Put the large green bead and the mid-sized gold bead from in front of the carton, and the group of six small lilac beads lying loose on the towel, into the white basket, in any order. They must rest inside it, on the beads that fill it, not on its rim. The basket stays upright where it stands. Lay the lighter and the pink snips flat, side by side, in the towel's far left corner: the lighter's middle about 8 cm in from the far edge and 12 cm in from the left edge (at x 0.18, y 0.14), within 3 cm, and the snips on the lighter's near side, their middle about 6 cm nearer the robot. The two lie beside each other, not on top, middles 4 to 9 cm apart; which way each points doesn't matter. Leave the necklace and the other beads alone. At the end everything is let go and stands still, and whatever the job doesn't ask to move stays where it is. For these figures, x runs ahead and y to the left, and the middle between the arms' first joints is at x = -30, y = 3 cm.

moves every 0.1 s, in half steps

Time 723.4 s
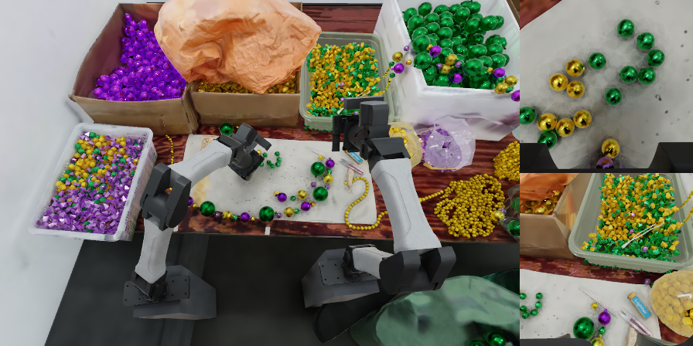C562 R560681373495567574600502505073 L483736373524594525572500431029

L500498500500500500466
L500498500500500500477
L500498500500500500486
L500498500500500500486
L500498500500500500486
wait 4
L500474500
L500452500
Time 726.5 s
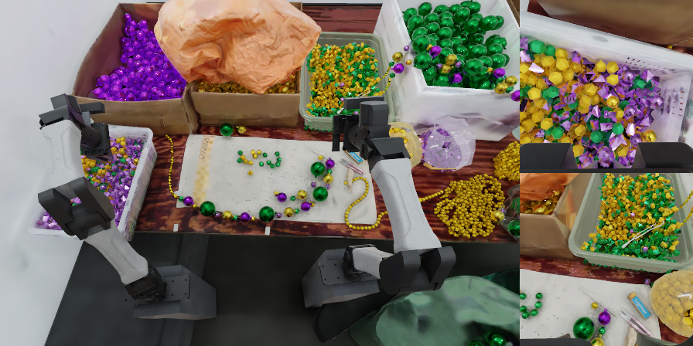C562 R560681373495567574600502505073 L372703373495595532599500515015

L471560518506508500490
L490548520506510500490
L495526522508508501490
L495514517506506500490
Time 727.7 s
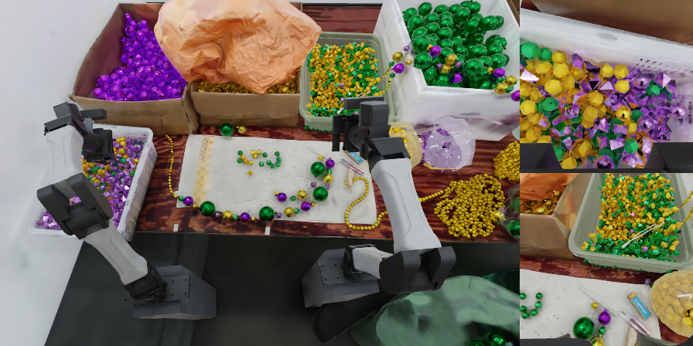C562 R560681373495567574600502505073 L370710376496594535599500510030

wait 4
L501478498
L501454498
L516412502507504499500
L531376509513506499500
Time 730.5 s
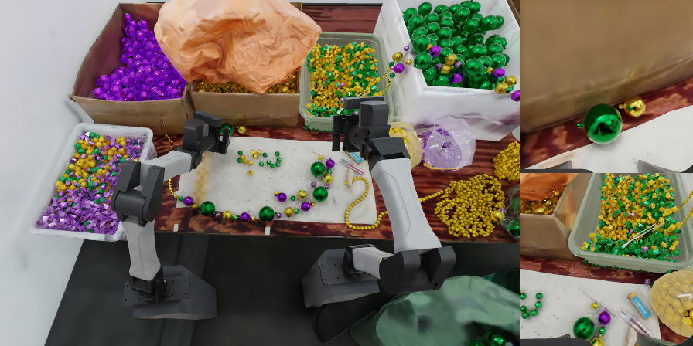C562 R560681373495567574600502505073 L459728410536549579591499459073

L506462526512494496500
L507470520508496497500
L506472518506496496500
L506472518506496496500
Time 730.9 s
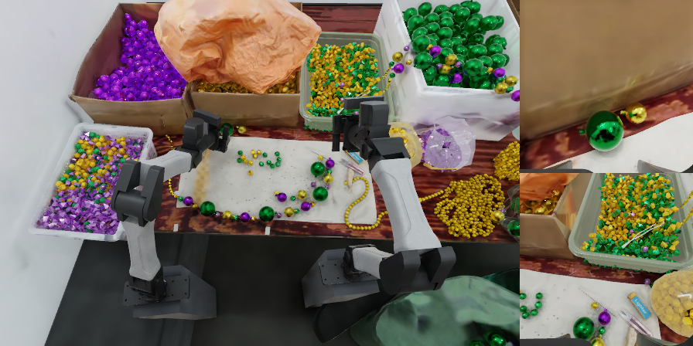C562 R560681373495567574600502505073 L460726412536547581591499460073

L505478513505496498500
L504488506
L504496502
hold
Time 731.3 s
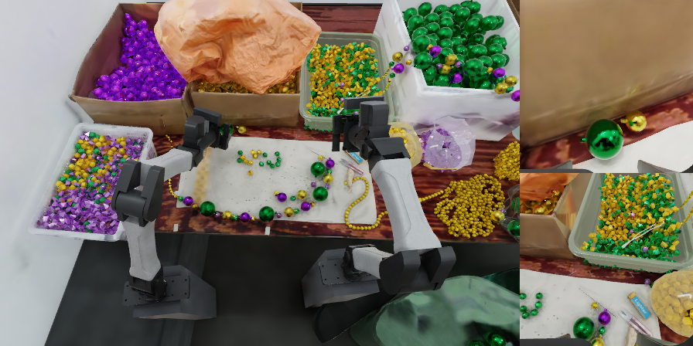C562 R560681373495567574600502505073 L460724413535545582592499461073

hold
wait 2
L505508515
L511516531
L517528542
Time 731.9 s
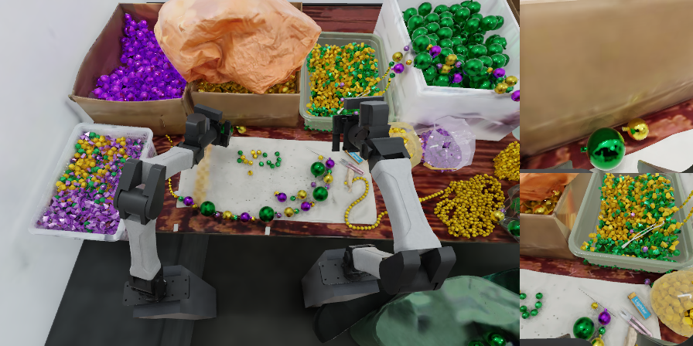C562 R560681373495567574600502505073 L461724417535543583592499461073

L518542540
L517548531
L516548524
L512540514
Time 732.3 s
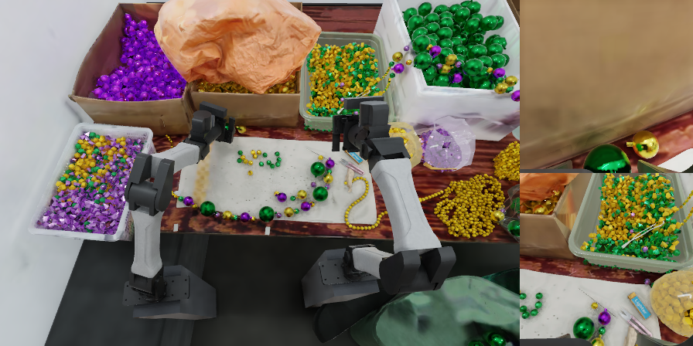C562 R560681373495567574600502505073 L464729423535543583592500461073

L506534507
L502526501
L501518498
L501514498
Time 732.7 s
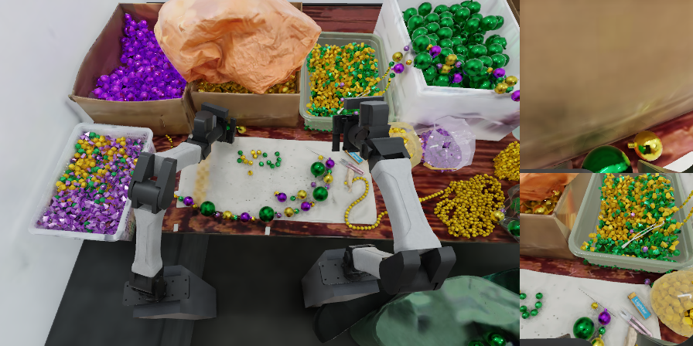C562 R560681373495567574600502505073 L465731424535544583592499461073

L502512496
L502514496
L500514496
L500514496
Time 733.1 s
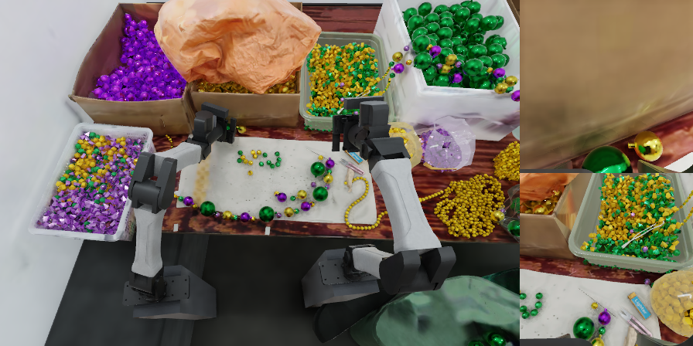C562 R560681373495567574600502505073 L465732424535544583592499461073

L500512496
L500508496
L502504496
L501504498
L499504497
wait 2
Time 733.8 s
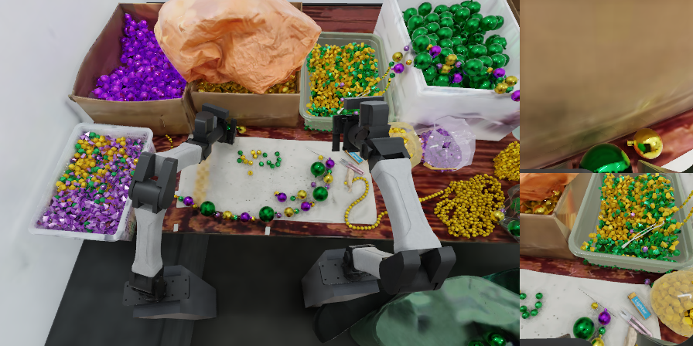C562 R560681373495567574600502505073 L465733424535545582592499461073

L498502499500500500460
L498502499500500500460
L498500499500500500460
L500500500500502500460
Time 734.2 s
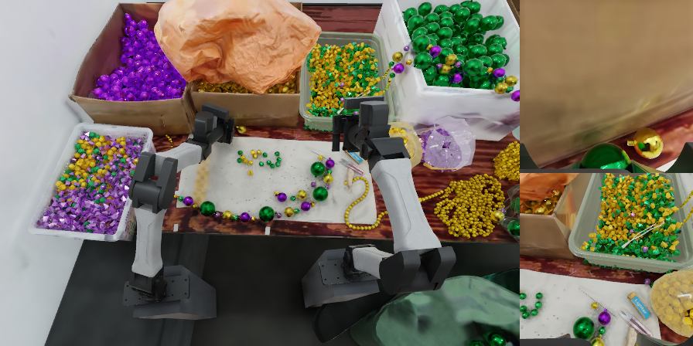C562 R560681373495567574600502505073 L465733424535545582592499461051

L500500500500502500460
L498500499500500500460
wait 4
L498478499
L499454497
L483410484
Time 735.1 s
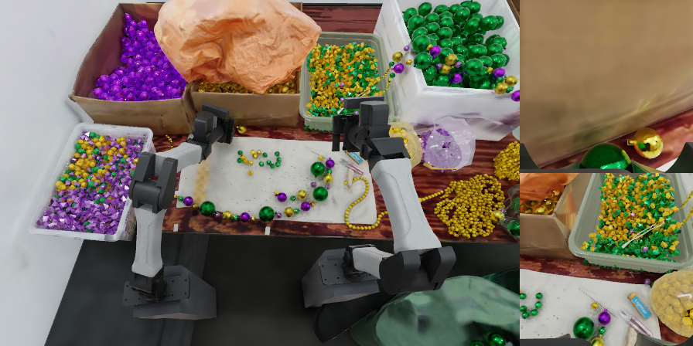C562 R560681373495567574600502505073 L465733423535546582592499461051

L467366469
L437330454
L408316445505498498490
L376340438498492499490
